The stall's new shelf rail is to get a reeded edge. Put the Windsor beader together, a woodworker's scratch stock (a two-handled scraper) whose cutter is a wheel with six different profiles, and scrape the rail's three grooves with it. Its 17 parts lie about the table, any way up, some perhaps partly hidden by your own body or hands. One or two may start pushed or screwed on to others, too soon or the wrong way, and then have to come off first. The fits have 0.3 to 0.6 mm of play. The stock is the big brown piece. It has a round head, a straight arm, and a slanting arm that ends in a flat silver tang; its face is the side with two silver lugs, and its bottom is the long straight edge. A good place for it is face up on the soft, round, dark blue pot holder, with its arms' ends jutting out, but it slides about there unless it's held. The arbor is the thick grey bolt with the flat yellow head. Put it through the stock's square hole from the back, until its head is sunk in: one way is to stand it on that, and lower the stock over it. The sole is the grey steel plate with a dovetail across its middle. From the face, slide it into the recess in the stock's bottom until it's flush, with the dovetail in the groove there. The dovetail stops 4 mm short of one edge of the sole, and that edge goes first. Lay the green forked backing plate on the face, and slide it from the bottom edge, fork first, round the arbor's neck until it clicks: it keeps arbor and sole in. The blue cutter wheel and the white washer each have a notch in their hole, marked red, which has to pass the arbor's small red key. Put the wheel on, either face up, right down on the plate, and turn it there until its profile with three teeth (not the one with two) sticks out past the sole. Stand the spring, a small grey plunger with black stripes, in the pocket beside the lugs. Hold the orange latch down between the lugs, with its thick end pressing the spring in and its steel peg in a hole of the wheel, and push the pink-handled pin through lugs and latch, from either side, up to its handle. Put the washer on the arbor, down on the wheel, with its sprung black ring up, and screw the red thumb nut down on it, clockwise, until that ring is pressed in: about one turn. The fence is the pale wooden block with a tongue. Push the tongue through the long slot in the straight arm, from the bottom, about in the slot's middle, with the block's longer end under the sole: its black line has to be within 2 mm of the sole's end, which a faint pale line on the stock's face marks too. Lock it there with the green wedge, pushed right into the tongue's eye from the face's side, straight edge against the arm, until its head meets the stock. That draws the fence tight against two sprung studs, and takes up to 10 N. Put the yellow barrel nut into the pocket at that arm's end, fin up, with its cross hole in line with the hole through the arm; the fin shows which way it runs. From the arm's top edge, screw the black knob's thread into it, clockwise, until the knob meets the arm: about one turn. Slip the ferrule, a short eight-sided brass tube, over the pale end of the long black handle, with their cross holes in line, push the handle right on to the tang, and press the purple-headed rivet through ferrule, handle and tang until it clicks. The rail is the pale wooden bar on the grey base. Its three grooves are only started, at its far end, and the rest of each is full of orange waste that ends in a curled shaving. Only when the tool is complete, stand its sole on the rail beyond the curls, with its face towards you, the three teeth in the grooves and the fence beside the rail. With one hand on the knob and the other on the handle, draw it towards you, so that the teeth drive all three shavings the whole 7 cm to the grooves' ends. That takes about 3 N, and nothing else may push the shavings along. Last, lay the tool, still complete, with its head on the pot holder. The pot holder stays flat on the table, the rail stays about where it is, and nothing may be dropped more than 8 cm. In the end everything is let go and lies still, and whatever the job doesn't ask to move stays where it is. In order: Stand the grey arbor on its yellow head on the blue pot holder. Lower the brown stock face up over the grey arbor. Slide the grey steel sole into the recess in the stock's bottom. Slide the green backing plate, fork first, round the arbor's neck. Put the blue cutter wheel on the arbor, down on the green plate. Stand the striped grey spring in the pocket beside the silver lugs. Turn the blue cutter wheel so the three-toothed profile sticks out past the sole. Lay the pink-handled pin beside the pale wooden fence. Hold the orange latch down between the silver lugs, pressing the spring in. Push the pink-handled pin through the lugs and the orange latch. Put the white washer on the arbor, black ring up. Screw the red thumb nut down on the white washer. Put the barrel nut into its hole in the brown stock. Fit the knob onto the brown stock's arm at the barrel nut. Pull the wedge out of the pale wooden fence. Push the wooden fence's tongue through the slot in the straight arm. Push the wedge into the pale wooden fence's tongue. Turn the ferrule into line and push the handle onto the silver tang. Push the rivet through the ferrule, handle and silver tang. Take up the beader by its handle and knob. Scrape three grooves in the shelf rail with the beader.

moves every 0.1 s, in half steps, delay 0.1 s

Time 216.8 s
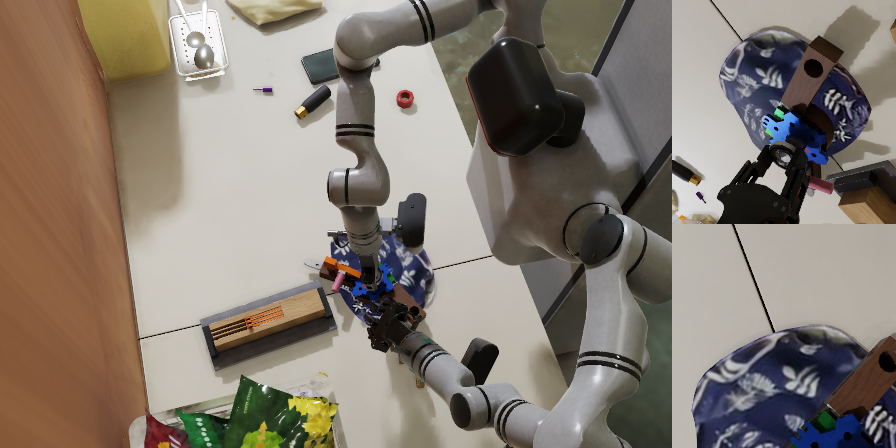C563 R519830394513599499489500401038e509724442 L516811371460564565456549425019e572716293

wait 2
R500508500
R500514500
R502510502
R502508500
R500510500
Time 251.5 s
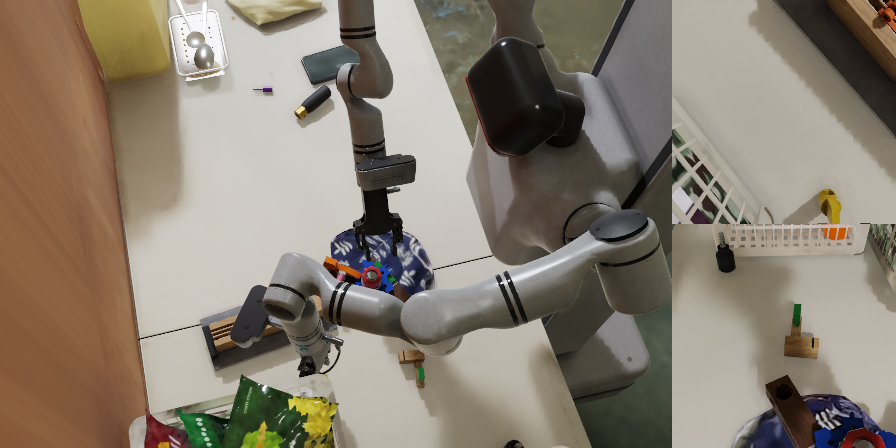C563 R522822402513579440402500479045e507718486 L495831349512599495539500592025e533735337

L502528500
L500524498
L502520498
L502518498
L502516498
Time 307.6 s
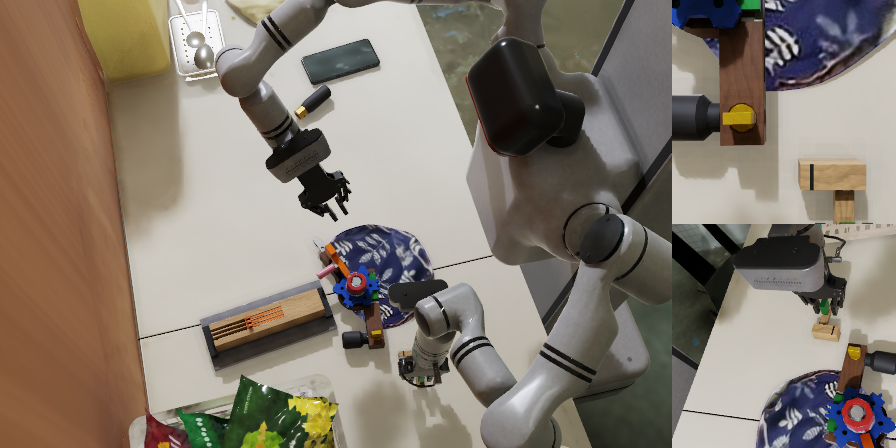C563 R503797409548582469415533458016e505707460 L539840349499600499600501509028e561743305

hold
hold
L502500502500502500471
L502500502500502500471
L502500502500500500483
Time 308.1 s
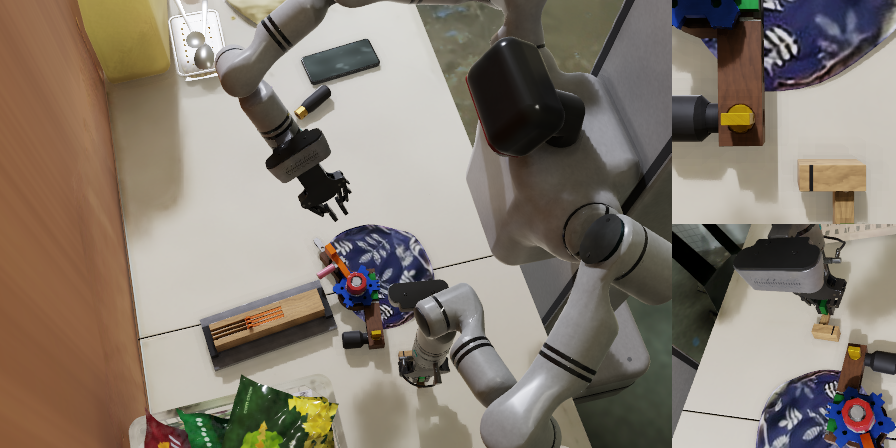C563 R503797409548582469415533458016e505707460 L539841349500600499600500508009e561743305

L500500500500500500491
L500500500500500500491
L500500500500500500491
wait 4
L500492500
L500482500
L498478500
L498478498
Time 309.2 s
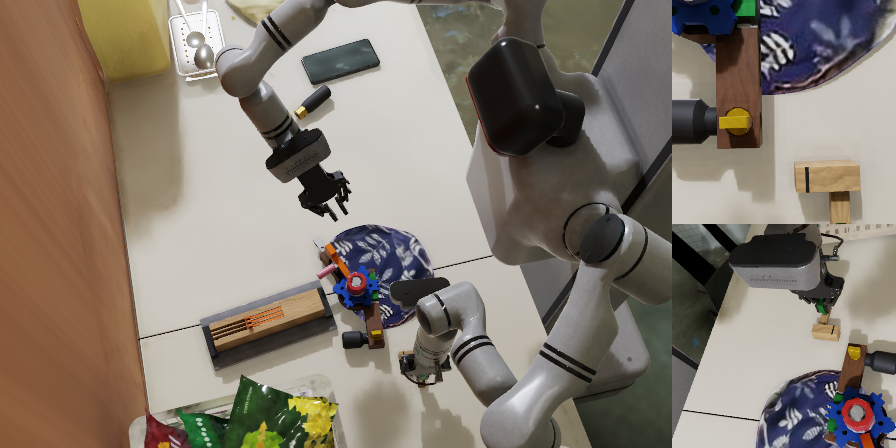C563 R503797409548582469415533458016e505707460 L539838350500600500600500508009e560741304

L498472498
L498464498
L498460498
L498458498
L496474496
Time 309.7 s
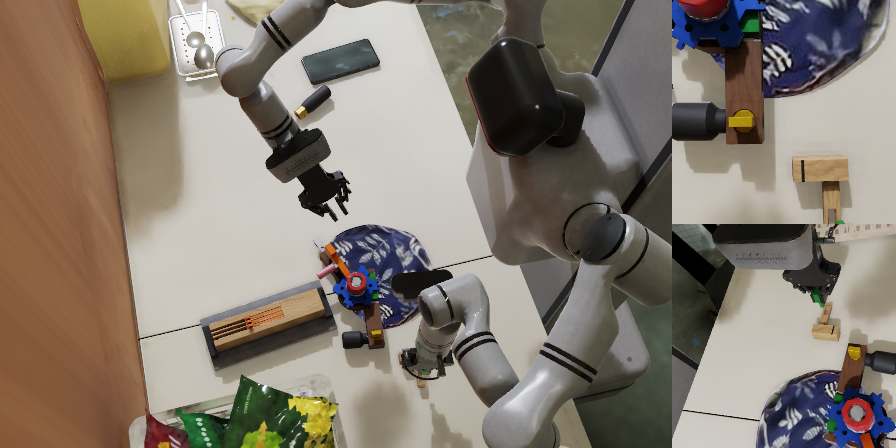C563 R503797409548582469415533458016e505707460 L540829350500600500600500508009e559737303

L496490496
hold
hold
hold
L495494508506506502491
L489492519512512503491
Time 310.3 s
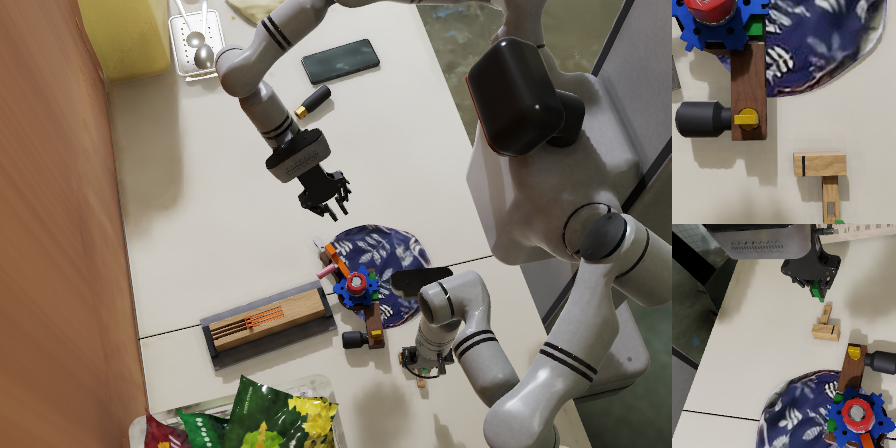C563 R503797409548582469415533458016e505707460 L539828350499600501600501506009e560735302

L484488529519516507491
L481484536523520510491
L479480538525522510491
L479480538525522510491
L477482538525518512491
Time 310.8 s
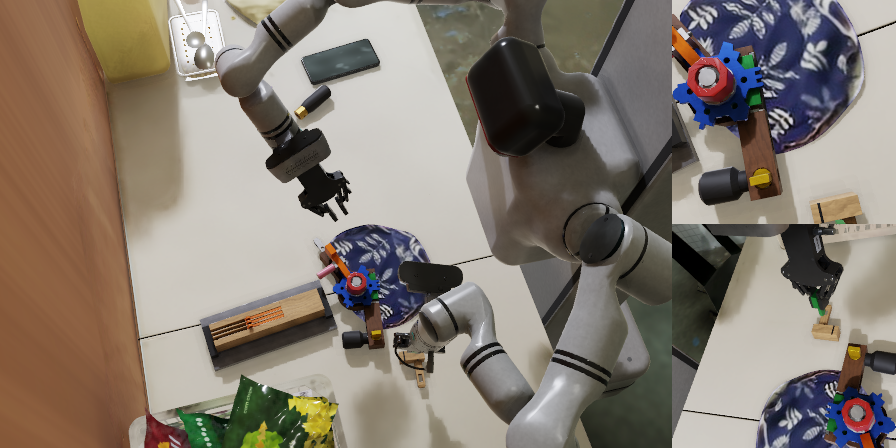C563 R503797409548582469415533458016e505707460 L533823360493597522599510486009e565732298

L477482538525518514491
L477482538523520514491
L477482538523518514491
L477482540525518516491
L479482538523518516491
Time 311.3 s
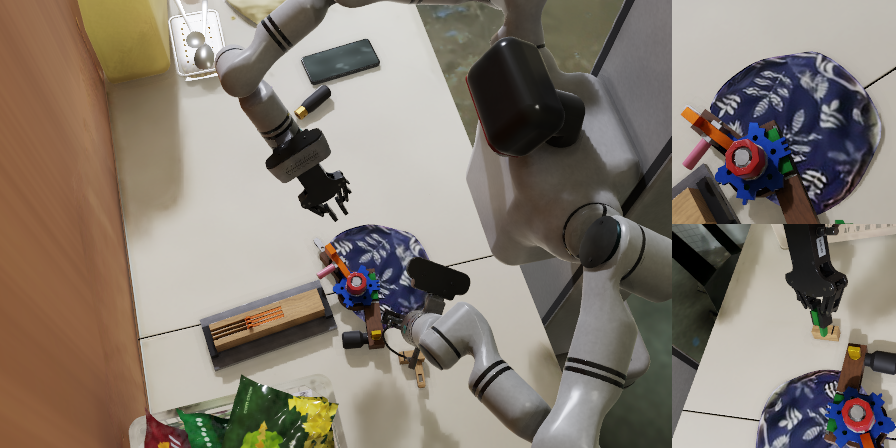C563 R503797409548582469415533458016e505707460 L527819371487588545591529470009e571733295

L479482538523516518491
L477480542525516518491e526534504
L479482540523516518491
L479482542523516518491
L479480544524514520491
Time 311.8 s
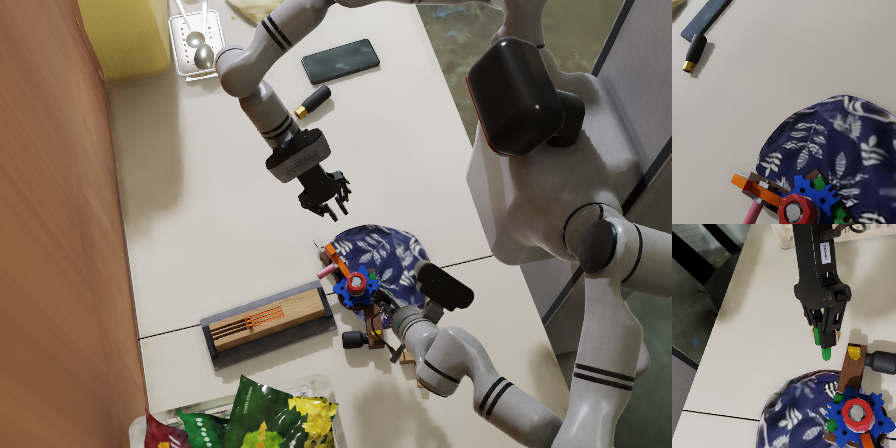C563 R503797409548582469415533458016e505707460 L522814381482575564577552462009e577740296

L477480544524512522491
L479480542524512522491
L481482538521510518491
L488488529515508511491
L492490523513506509491
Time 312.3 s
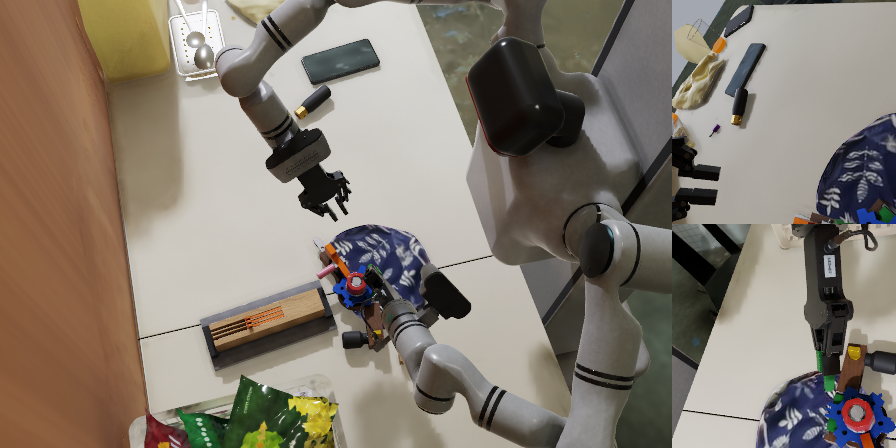C563 R503797409548582469415533458016e505707460 L516809390477558578561571465009e581749301

L489490521511504511491
L491492519511504509491
L493492517509504507491
L495494512506502506491
L495494512507502508491
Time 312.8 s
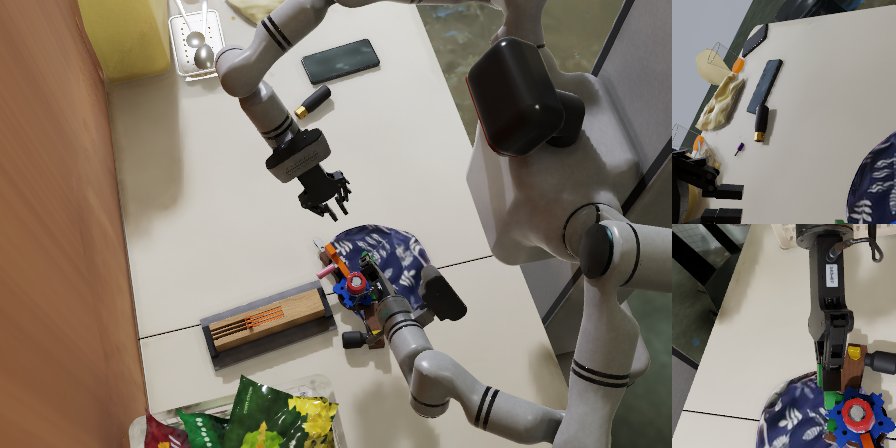C563 R503797409548582469415533458016e505707460 L514807394476550583552579468009e581755304

L493496511507502508491
L493494513506502506491
L497496510504502504491
L498498504491522541491
L500500500480542578491
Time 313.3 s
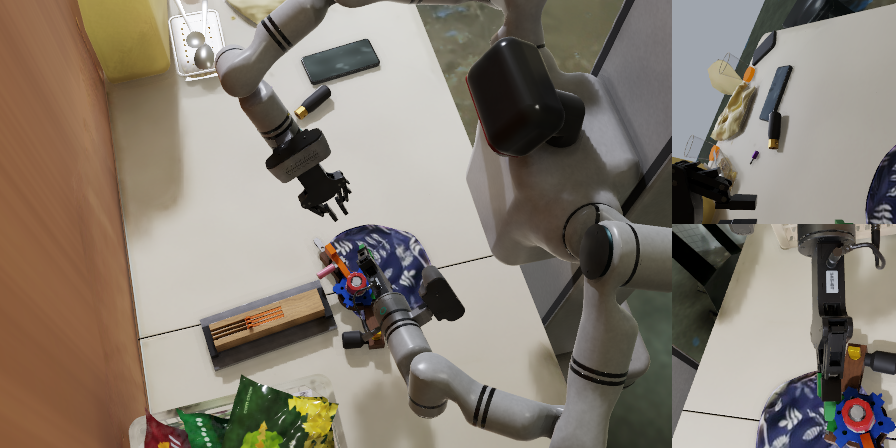C563 R503797409548582469415533458016e505707460 L513805396475546586534587464009e582758307

L500502500476546584491
L500502502476546584491
L500502502476546586491e512526525
L502502500476544586491e514526525
L502502502476546586491
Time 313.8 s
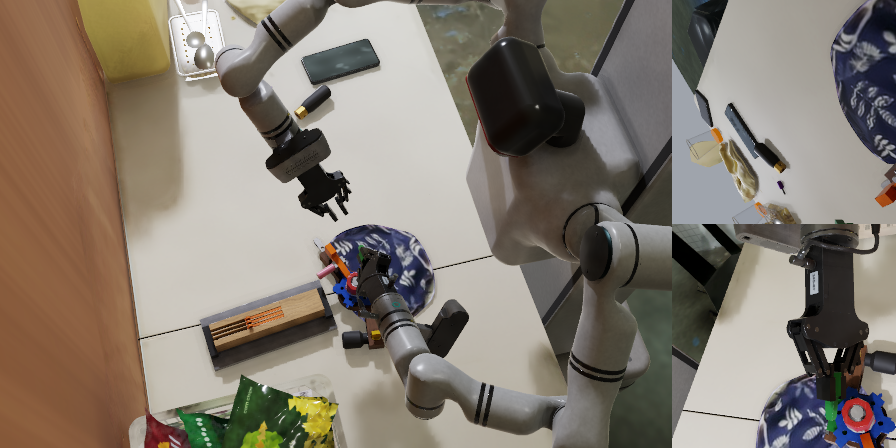C563 R503797409548582469415533458016e505707460 L513805396476546586444565449009e583762311

L502500502474546586491
L500502502485526547491
L500500502499506508491
hold
hold
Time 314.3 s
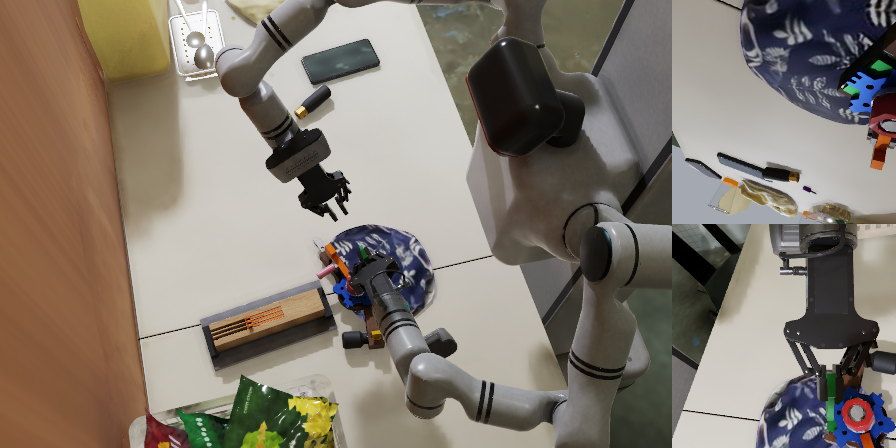C563 R503797409548582469415533458016e505707460 L513805396476546586415533459009e584764313

hold
hold
R511508481
R523516464
R535522455
R533522459
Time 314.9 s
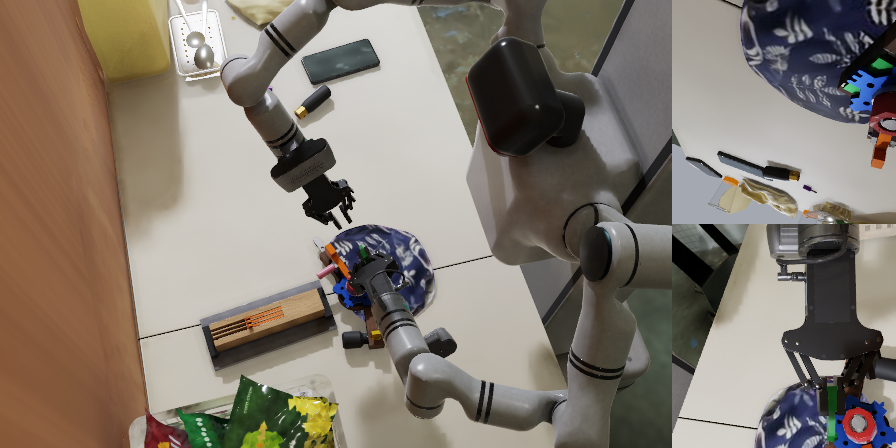C563 R507800404547583469415533459016e505707458 L513805397476546586415533459009e584764313

R522516472
R517514481
R517518483
R513512489
R512512493
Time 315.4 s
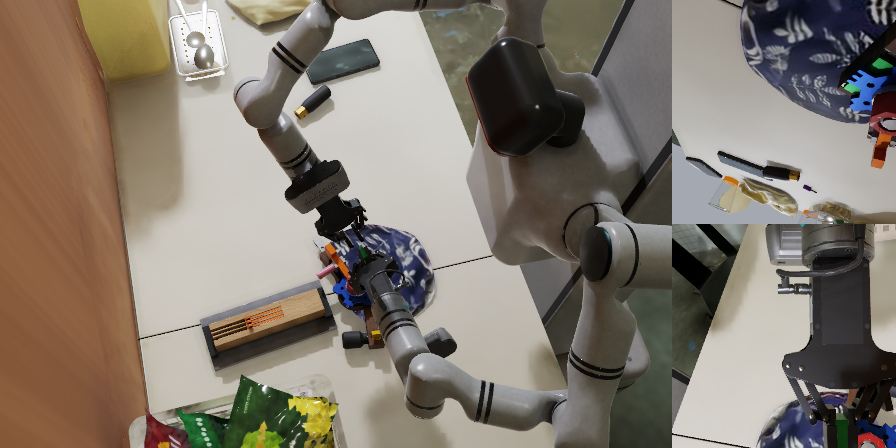C563 R511804399547582469415533458016e505708455 L513805397476546586415533459009e584764313

R511516491
R514516493
R508510497
R508510497
R510512495
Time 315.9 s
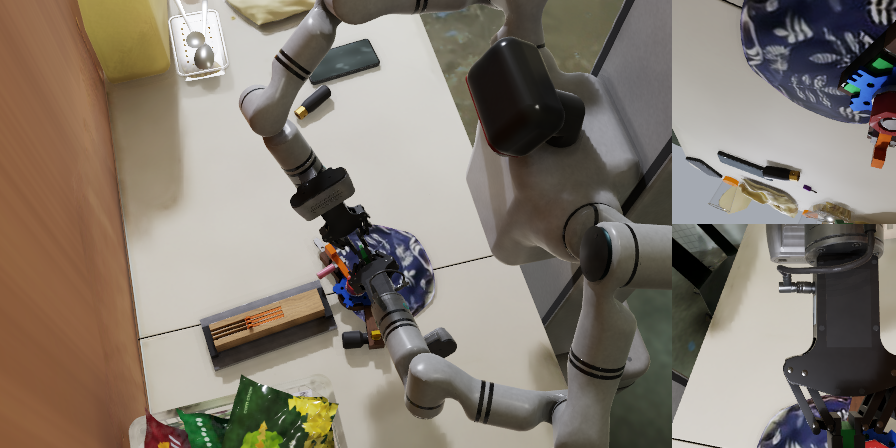C563 R512806397547583469415533458016e505710454 L513805397476546586415533459009e584764313

R512514495
R510514497
R508510499
R504504500
hold
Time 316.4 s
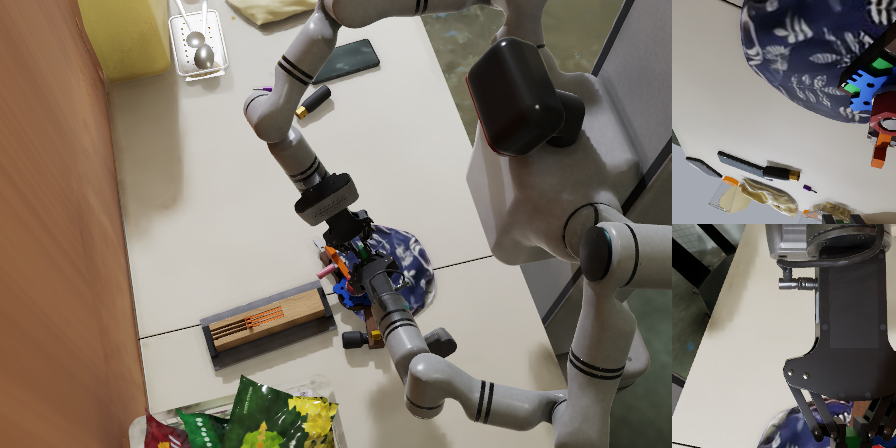C563 R514808397547582469415533458016e505711454 L513805397476546586415533459009e584764313

hold
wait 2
R502502502500500498484
R502502502500500498484
R502500500500500500493
hold
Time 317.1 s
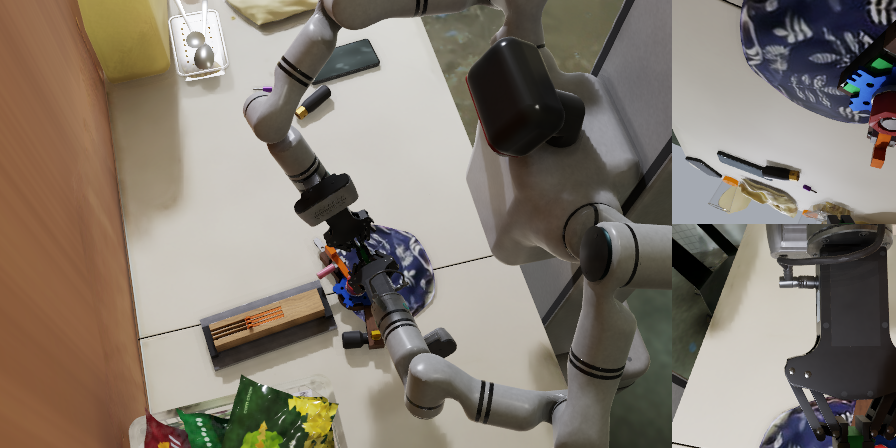C563 R514809397548582469416534458005e505711454 L513805397476546586415533459009e584764313

hold
hold
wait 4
L500500500500500500514
L502500500500500500508
L502502500500500500506
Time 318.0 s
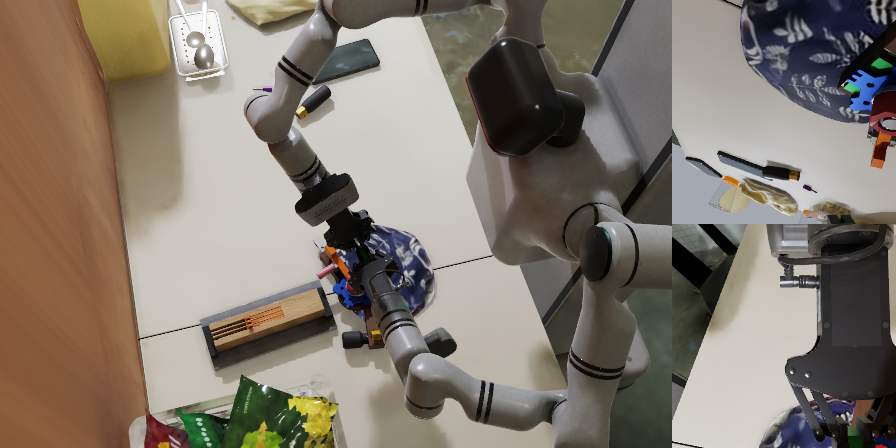C563 R514809397548582469416533458005e505711454 L513805397476545586415533459018e584764312

hold
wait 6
L505490480
L511478461
L514478449494500502500
L520482448488502503500
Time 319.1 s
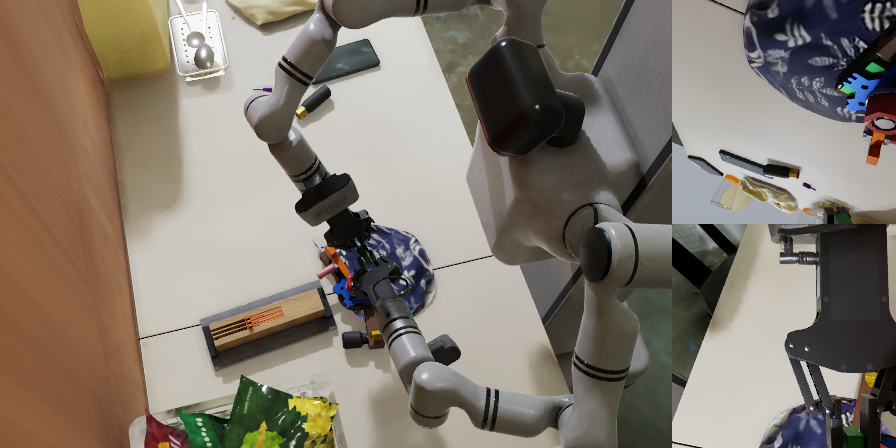C563 R514809397548582469416533458005e505711454 L515802391476546585415532459018e586761310

L521502460476504502540
L520520476466508502540
R482510507496508502496 L519526483462512505534
R467520514490514505496 L517526483462512507515
R450532526486520507496 L517524483464512505505
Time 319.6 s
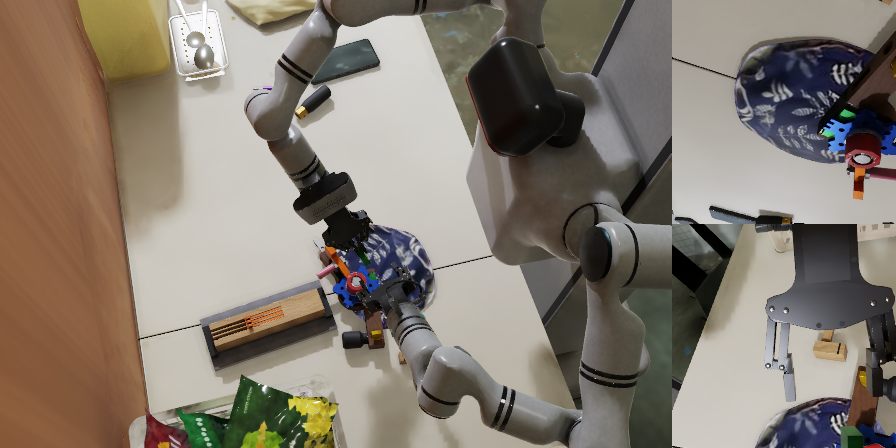C563 R511811398545582464413530461005e505712458 L521807384480568571412519457062e585754303

R444534526484524507496 L515522485468512504500
R456528523488520507496 L509516489476510504500e474492500
R467522518490516505496 L513518489474512502500
R469520514488514503496 L517520487468514500500
R479514512494508500496 L519522487464516501500
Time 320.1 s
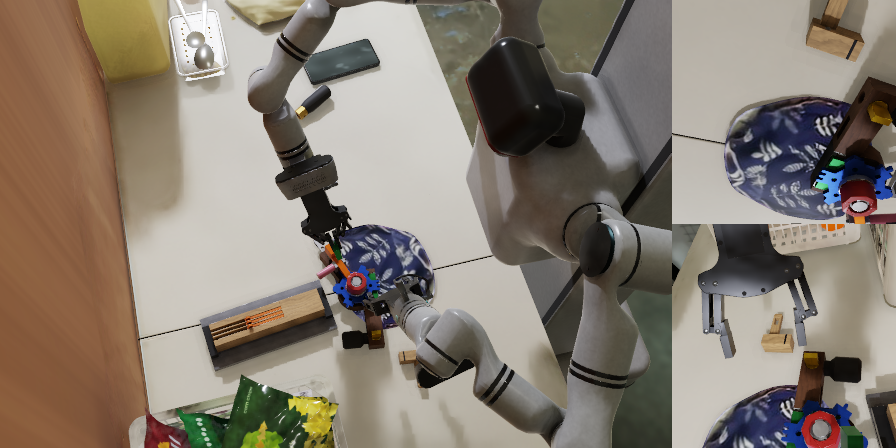C563 R500817403534579449407522472005e504717469 L525813381486584553408508462062e575750303

R490506505 L517524485464518501500
R502500498 L517524487464520501500
R504500498 L515522487466518498500
L515520489468518498500
L515520489470516496500
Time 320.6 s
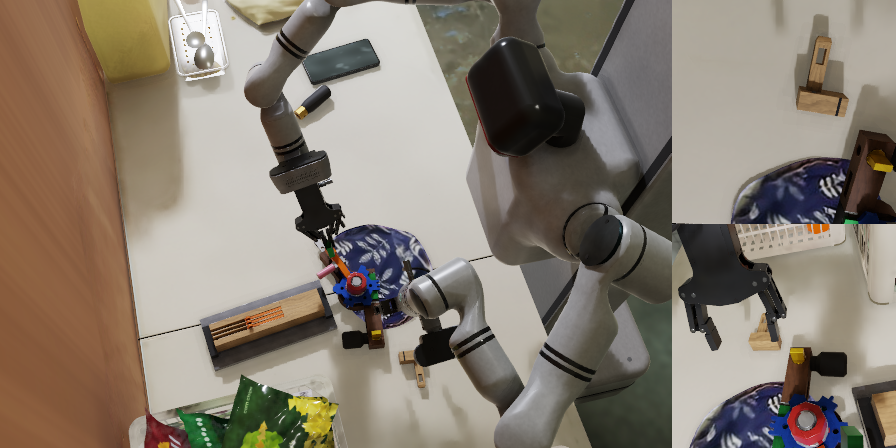C563 R499818404533579448406522473005e504719471 L531820376494597525403500475062e560747308

L510512493480512497500
L506508496484510499500
L508510493484508497500
L508510495484510497500
L506510496486508497500
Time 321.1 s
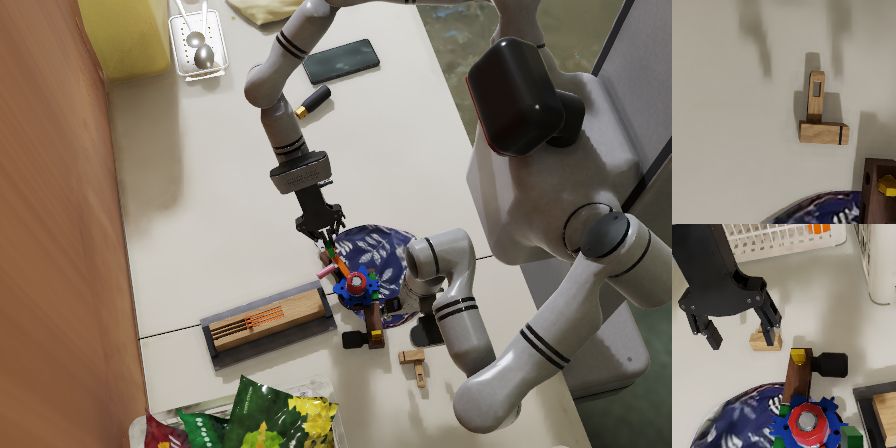C563 R499818404533579448406522473005e504719471 L533823374498600509401500484062e550747316

L504506498492504499500
L504504498492504499500
L506508494488506497500
L504506498490506499500
hold
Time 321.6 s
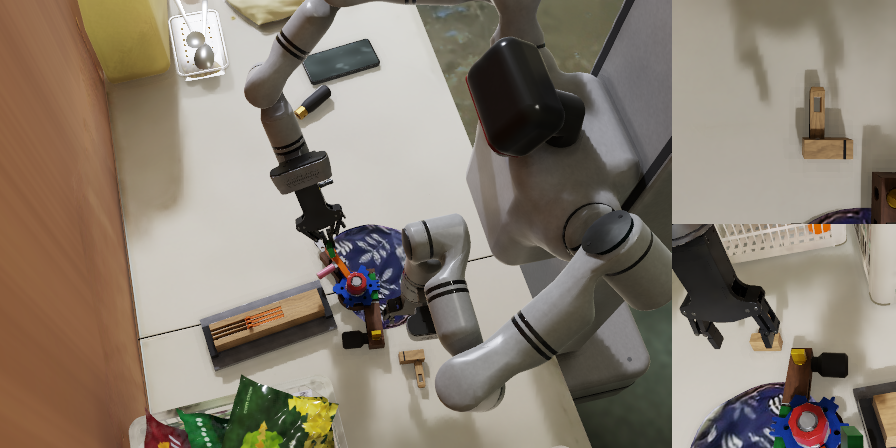C563 R499818403533579448406522473005e504719471 L535825373500600500401500489062e546747321

hold
hold
hold
L501514484
L504530472
L507542457
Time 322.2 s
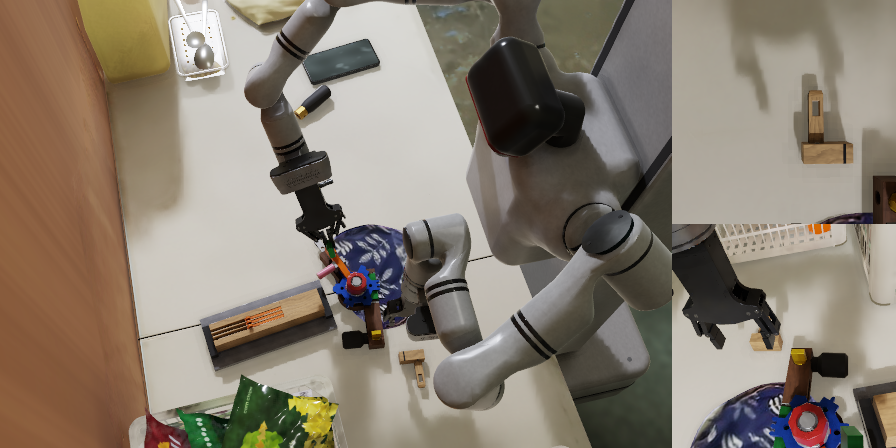C563 R499818403533579448406522473005e504719471 L535828371500600500401500490062e548747320

L505542458
L504532466
L502528476
L503528482
L501520488
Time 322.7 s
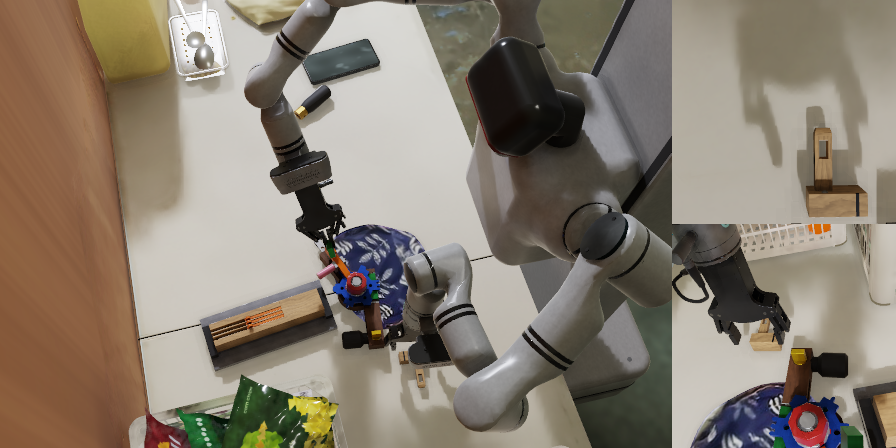C563 R499818403533579448406522473005e504719471 L536837363500600500401500489062e554749315

L502516494
L500518496
L502518498
L500516500
L502516502
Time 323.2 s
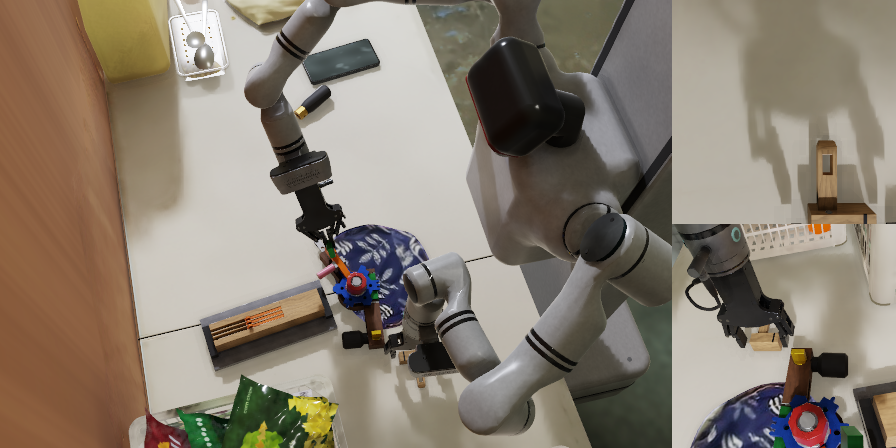C563 R499818403533579448406522473005e504719471 L536841362500600499401500489062e556751314

L502516502
L502512502
L500508500
L500508500
L500506500
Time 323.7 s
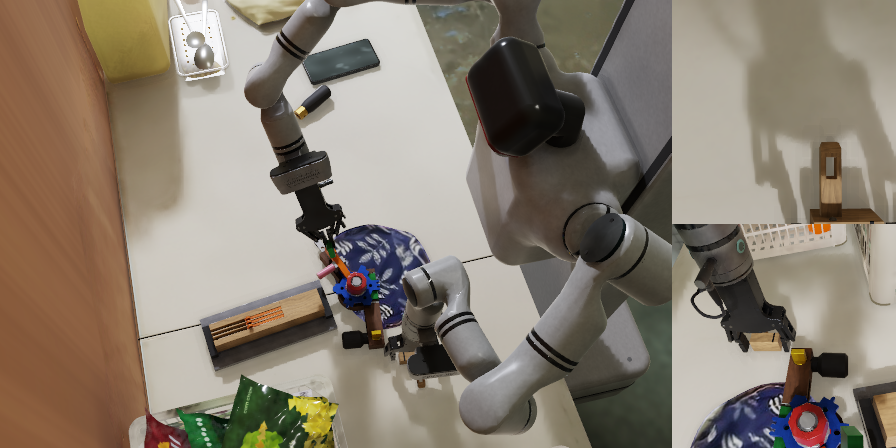C563 R499818403533579448406522473005e504719471 L536843362500600499401500489062e556752315

hold
hold
hold
L502500502500500500460
L502500502500500500460
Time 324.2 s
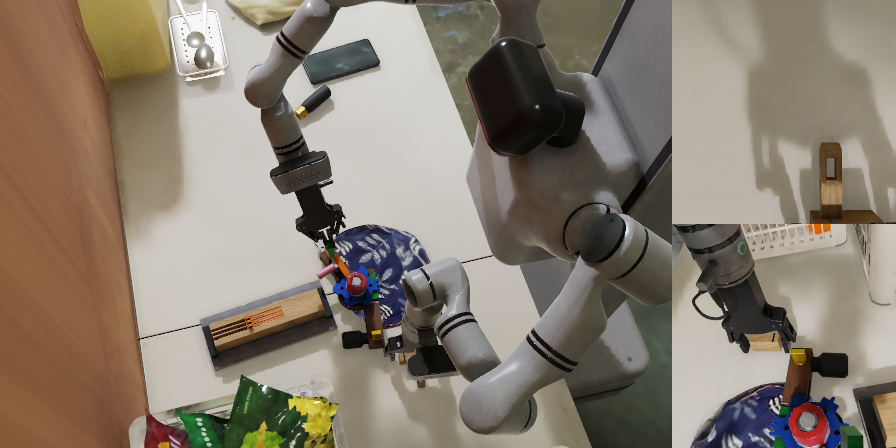C563 R499818403533579448406522473005e504719471 L536844362500600499401500489051e556752315

L502500500500500498460
L500500500500500498460
L500500500500500500460
L500500500500500500460
hold
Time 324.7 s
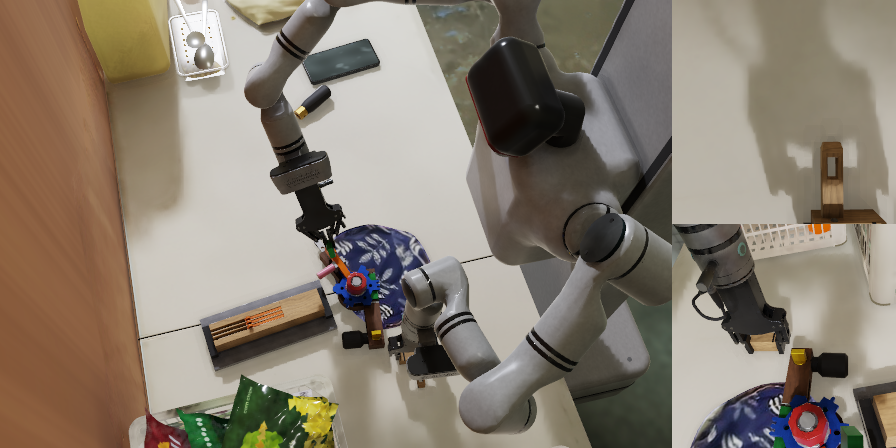C563 R499818403533579448406522473005e504719471 L536844362500600500401500489045e556752315

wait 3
L500480500
L500460500
L501454520500508502490
L507460540500514500490
L511476563502520500490
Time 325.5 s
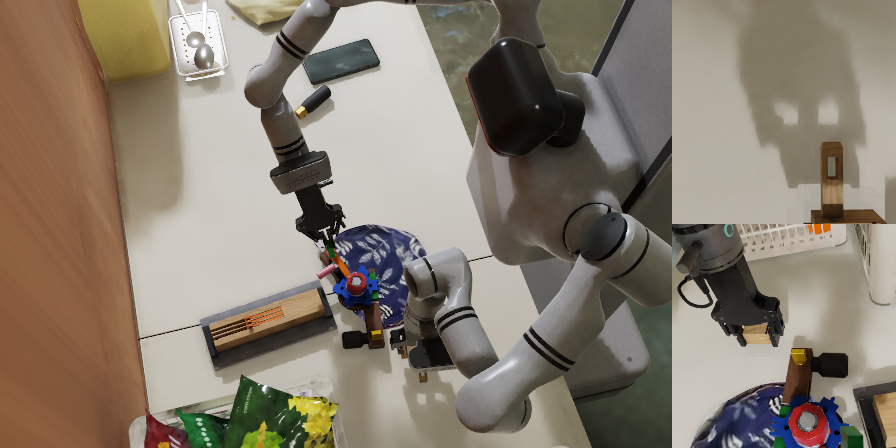C563 R499818403533579448406522473005e504719471 L537836366501600499400501493045e553750317

L511490571502522500490
L515496573502522500490
L509498545502514500490
L507498538502512500490
L507498538500512500490
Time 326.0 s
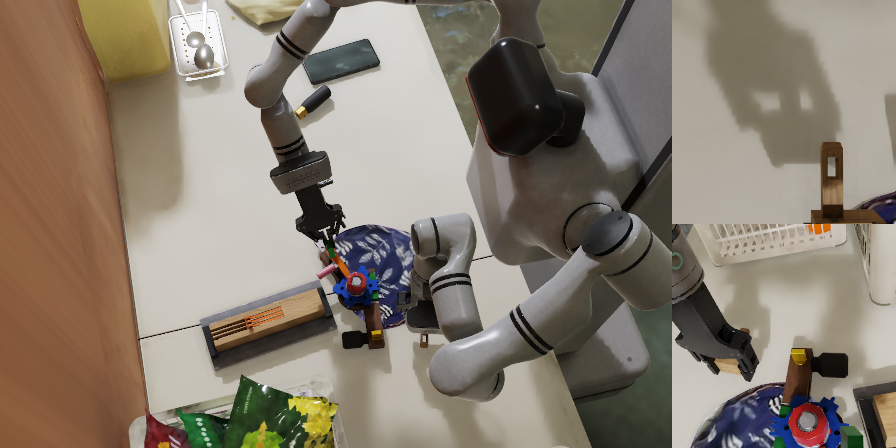C563 R499818403533579448406522473005e504719471 L540834379502600500400502508045e546752327

L507498536500512500490
L503500516500544500490
L500500504502578502490
L496498498502586502490
L498498498502588502490
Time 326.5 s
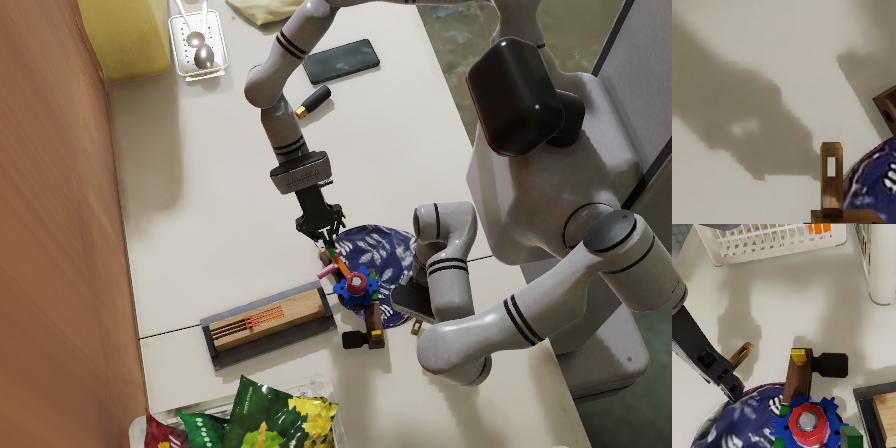C563 R499818403533579448406522473005e504719471 L542834384502600501417501556045e542748331

L496498500502588502490
L496498500500588502490
L496498500500586502490
L496498500502586502490
L496512498502548502490
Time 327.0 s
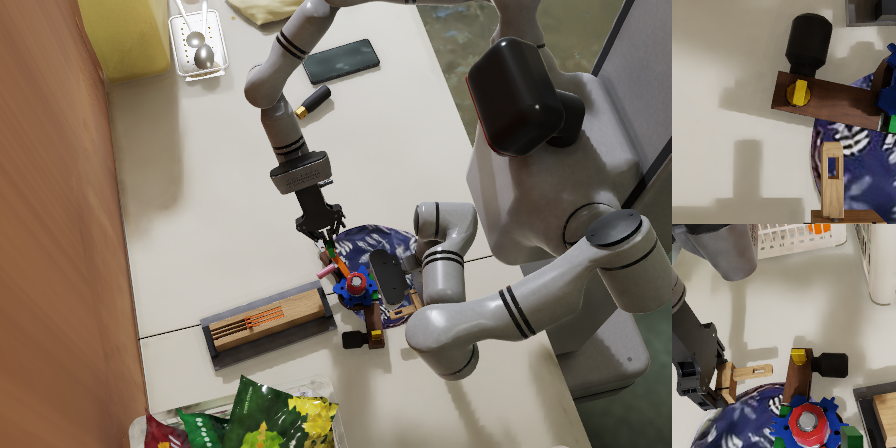C563 R499818403533579448406522473005e504719471 L541834384502600500486500599045e537742332

L494520498500510502490
L496522498
L498512502
L500512502
L498514502
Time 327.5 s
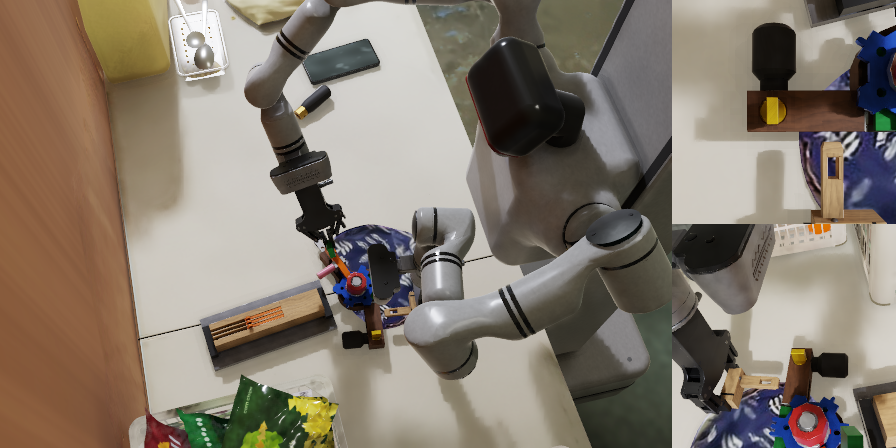C563 R499818403533579448406522473005e504719471 L541838383501600500490500600045e538742332

L498514502
L498514500e514524497
L498516500e516526497
L500510502
hold
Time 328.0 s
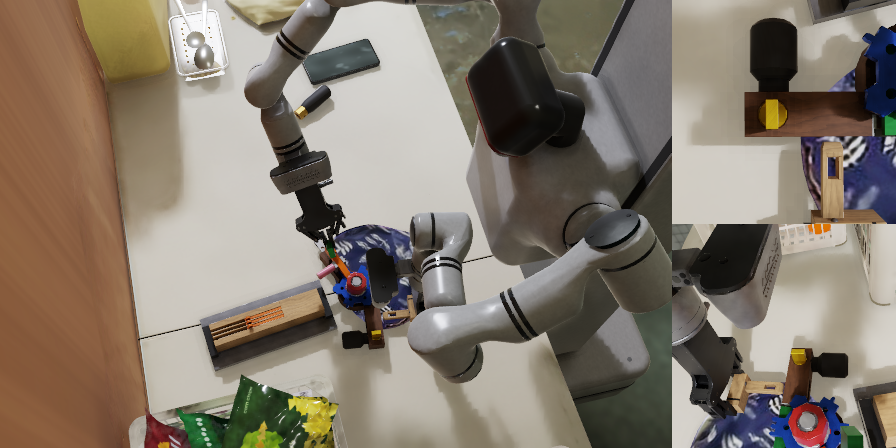C563 R499818403533579448406522473005e504719471 L540842383501600500490500600045e539745332

hold
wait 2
L496500500
L494502500
L494502500
hold
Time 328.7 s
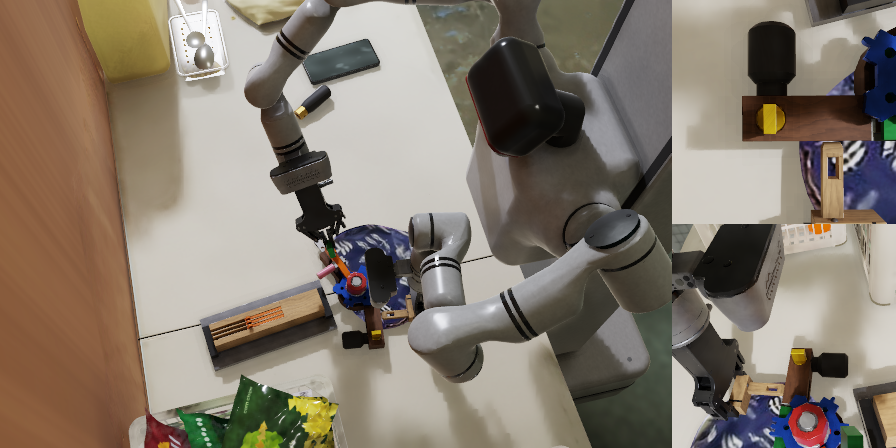C563 R499818403533579448406522473005e504719471 L539842383501600500490500600045e539746332

hold
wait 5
L496500498
L492500499
L490500499
L488500497e506508496
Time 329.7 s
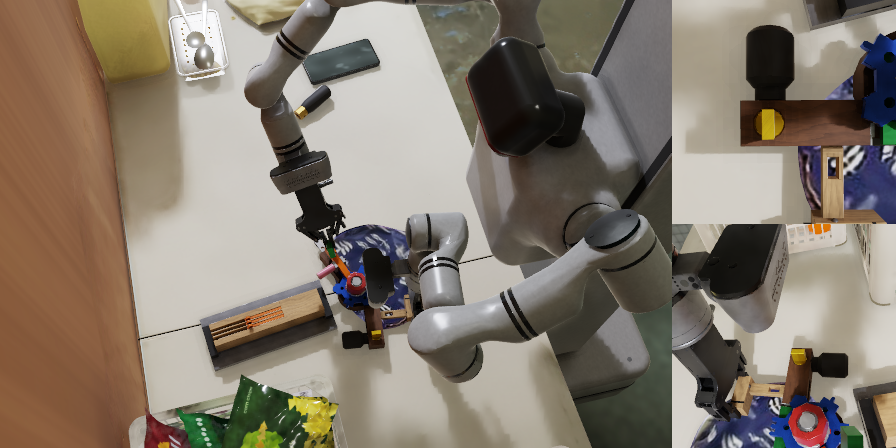C563 R499818403533579448406522473005e504719471 L539842383501600500491500600045e539746332

L492500497e508510495
hold
hold
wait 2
L488500499
L474500498
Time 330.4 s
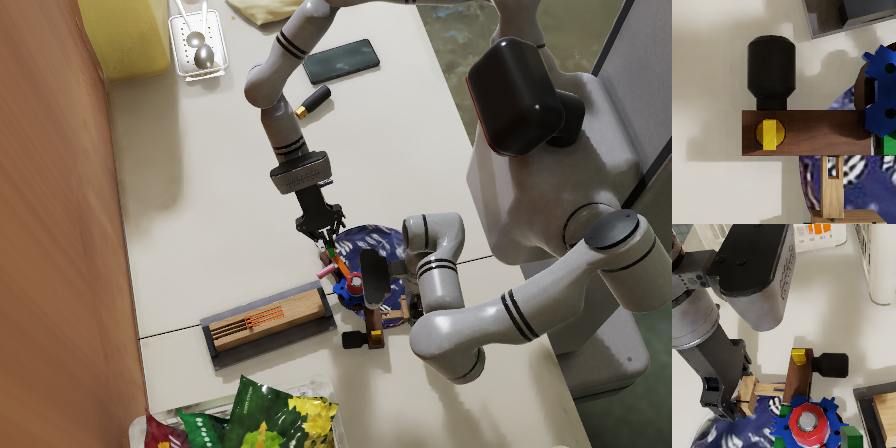C563 R499818403533579448406522473005e504719471 L537842383502600500491500600045e540746332

L466500496
L470500496
L476500496
L484500497
L486500497
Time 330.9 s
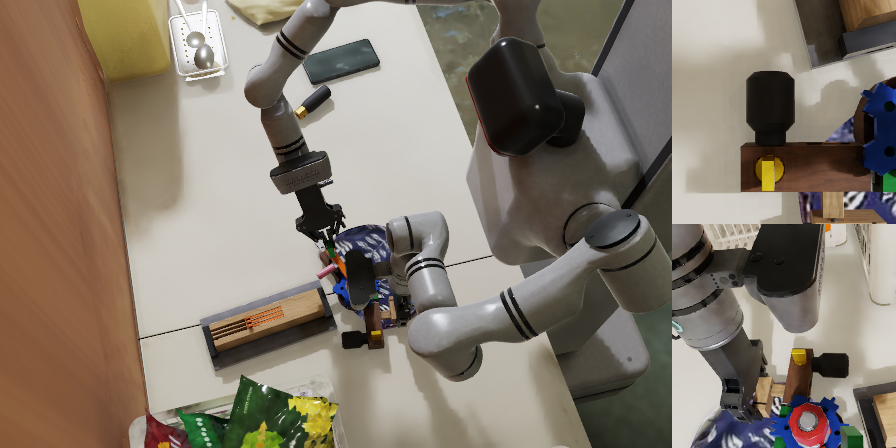C563 R499818403533579448406522473005e504719471 L531842382501600500491500600045e539745333

L484500497500500502490
L480500497
L480498497
L482498497
L490500499
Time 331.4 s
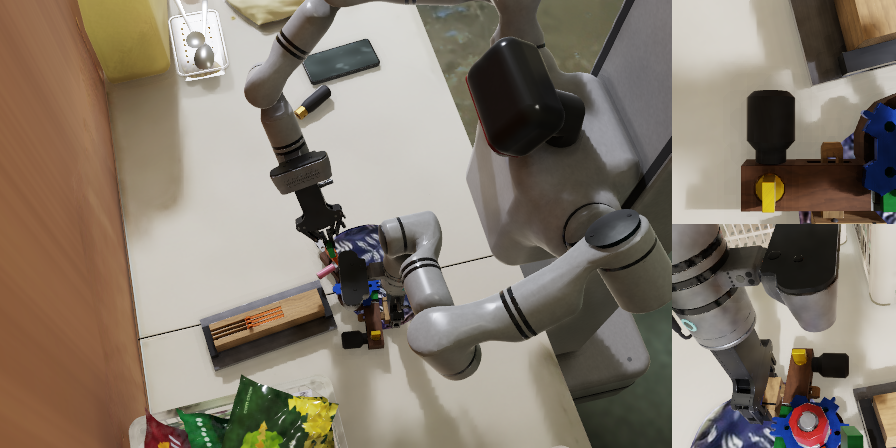C563 R499818403533579448406522473005e504719471 L528842382501600500491500600045e539745333

L494500498
L496500498
L496500500
hold
hold
hold
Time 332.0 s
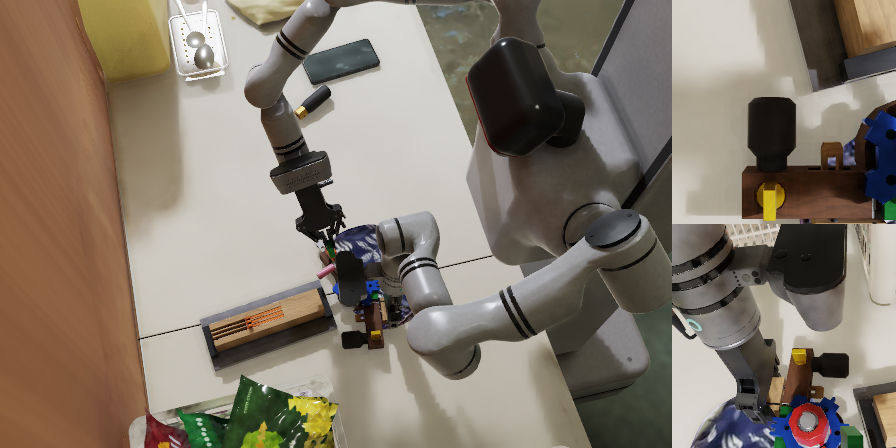C563 R499818403533579448406522473005e504719471 L527842382501600500491500600045e539745333

hold
L500500500500500500514
L500500500500500500506
hold
hold
hold
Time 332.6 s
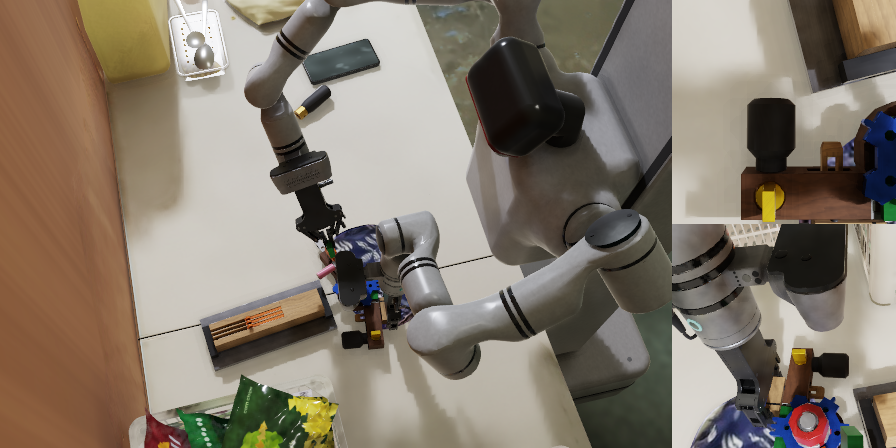C563 R499818403533579448406522473005e505719473 L527842382501600500491500600051e538743332

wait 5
R516506493492504507496 L500476498
R531510484487506511496 L500452498
R545514481483510515496 L496442498502502502500
R548516474478512522496 L496442496504506502500
R535512487485510513496 L498462494
R520510495490510507496 L495480492506516504500
